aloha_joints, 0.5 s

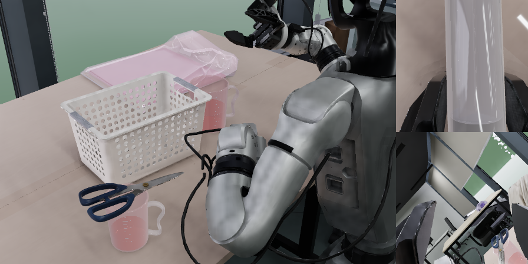R joints -48 -25 -22 8 97 76 21, 309 -47 290, 25 89 37, 64 13 -76, 65. L joints -8 51 -11 -55 -79 73 26, 166 77 41, 39 -45 -80, -69 -72 7, 37. Camera -294 655 602, 61 -60 -52, -70 -72 0
[-0.139, 0.897, -0.200, -0.954, -1.377, 1.279, 0.460, 0.44, -0.834, -0.431, -0.379, 0.146, 1.694, 1.322, 0.366, 0.78]

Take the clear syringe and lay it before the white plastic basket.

[-0.144, 0.889, -0.324, -0.915, -1.229, 1.237, 0.461, 0.00, -0.834, -0.432, -0.379, 0.146, 1.694, 1.322, 0.366, 0.79]
